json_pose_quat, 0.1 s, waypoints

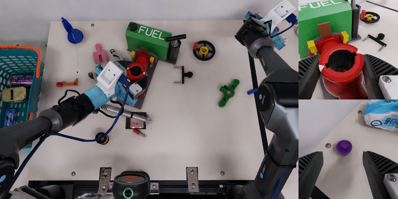R 563 -455 53, 46 -65 -60, -81 -59 1, 59. L 384 32 82, 64 -64 -43, -71 -71 -1, 60. Camera 106 -15 709, 28 1 -96, 0 -100 -1
{"right": {"position": [0.563, -0.455, 0.053], "rotation": [0.208, 0.798, -0.404, 0.396], "gripper": 0.059}, "left": {"position": [0.384, 0.032, 0.082], "rotation": [0.201, 0.779, -0.326, 0.497], "gripper": 0.060}}

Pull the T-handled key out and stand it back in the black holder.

{"right": {"position": [0.562, -0.455, 0.053], "rotation": [0.208, 0.795, -0.409, 0.397], "gripper": 0.058}, "left": {"position": [0.391, 0.018, 0.084], "rotation": [0.197, 0.784, -0.304, 0.504], "gripper": 0.019}}
